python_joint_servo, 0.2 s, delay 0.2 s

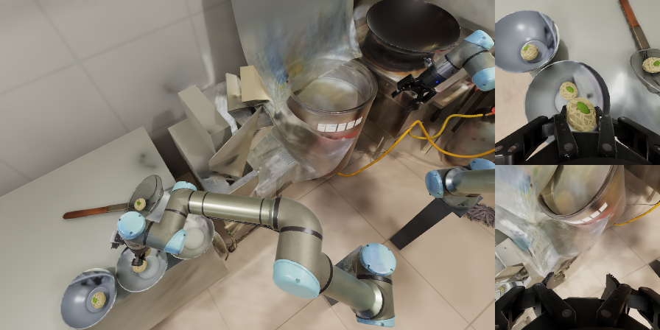R joints 65 -120 112 -91 -61 -159, 393 -196 285, 31 39 -86, -60 -63 -50, 88. L joints 134 -49 55 -114 -88 -187, 505 994 132, 19 23 -96, 79 -61 1, 49. Camera 1 745 1122, 50 -24 -83, -55 -83 -9
right.servo_j([1.135, -2.087, 1.962, -1.589, -1.058, -2.782])
right.gripper.move(0.088)
left.servo_j([2.338, -0.854, 0.962, -1.981, -1.528, -3.267])
left.gripper.move(0.049)

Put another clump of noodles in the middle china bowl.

left.servo_j([2.377, -0.829, 1.083, -2.124, -1.522, -3.187])
left.gripper.move(0.048)
